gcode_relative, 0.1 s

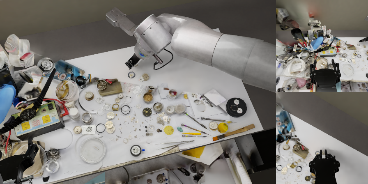R 615 -91 35, 32 9 -94, 29 -96 1, 13. L 460 311 159, 81 -10 -58, -14 -99 -2, 70. Camera 194 105 847, 36 -18 -92, -45 -90 0

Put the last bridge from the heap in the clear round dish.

T1 G91 G1 X-2.8 Y0.1 Z4.5 A0.1 B-0.1 C0.0 S0.0
